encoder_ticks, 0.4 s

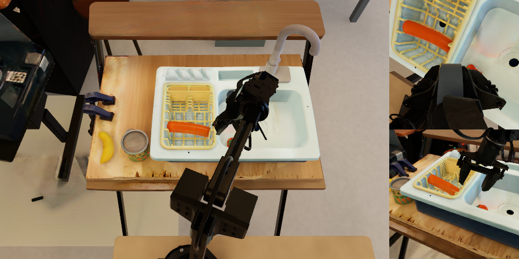R joints -22 10 2 18 88 -51, 314 -69 90, -8 33 -94, 41 -85 -33, 43. Camera -5 -2 723, 44 1 -90, 3 -100 0
1798,2162,2066,2256,3054,1467,43

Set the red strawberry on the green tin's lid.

1743,2164,2074,2256,3048,1608,43
